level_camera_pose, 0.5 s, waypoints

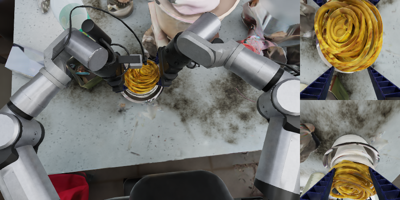R 27 773 274, -29 96 -3, 10 0 -99, 75. L -93 774 258, 33 94 3, 10 0 -99, 76. Camera 914, 0 98 22, 100 0 0
R507693318471596497510500401075 L477694315533594503510500401076

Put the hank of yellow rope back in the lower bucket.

R510687319471596497511500401092 L473687315534594503511500401092
